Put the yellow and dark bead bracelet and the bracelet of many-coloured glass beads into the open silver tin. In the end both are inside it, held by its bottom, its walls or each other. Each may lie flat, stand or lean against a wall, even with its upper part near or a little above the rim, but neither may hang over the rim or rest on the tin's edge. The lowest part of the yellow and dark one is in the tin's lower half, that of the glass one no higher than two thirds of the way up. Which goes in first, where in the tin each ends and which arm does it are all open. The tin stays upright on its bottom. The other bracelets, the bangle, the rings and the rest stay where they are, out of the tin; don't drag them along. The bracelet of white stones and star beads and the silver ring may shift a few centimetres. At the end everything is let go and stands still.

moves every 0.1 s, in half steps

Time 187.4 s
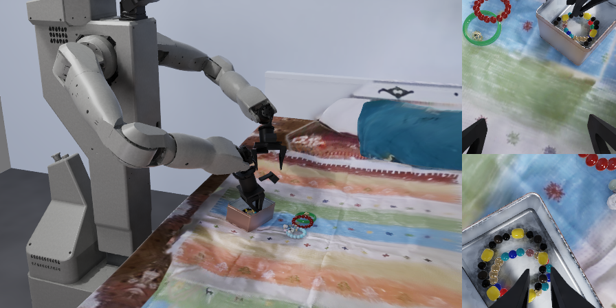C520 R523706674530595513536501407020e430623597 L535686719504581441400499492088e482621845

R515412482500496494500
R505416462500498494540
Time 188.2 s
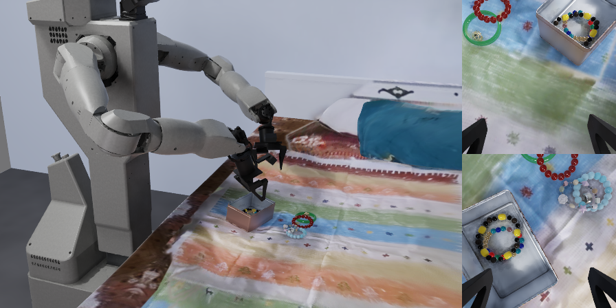C520 R521687662534593512538498408089e422612587 L535686719504581441400499492088e482621845

R501496504
hold
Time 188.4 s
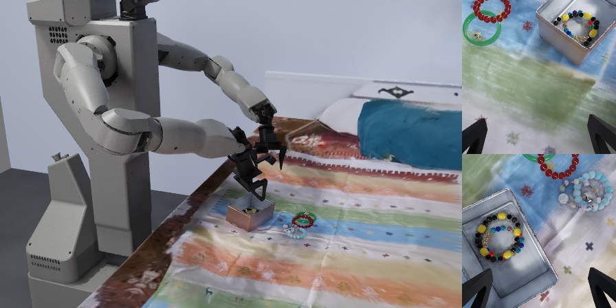C520 R521687662535593512538498408089e422612587 L535686719504581441400499492088e482621845

hold
hold
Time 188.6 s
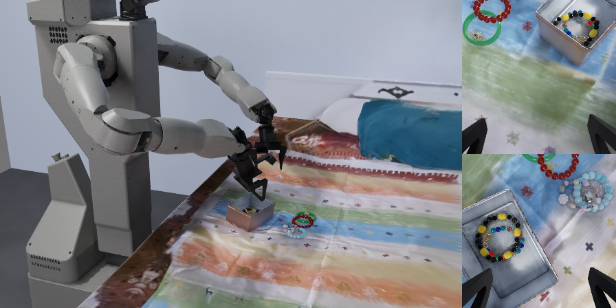C520 R521687662535593512538498408089e422612587 L535686719504581441400499492088e482621845

hold
hold
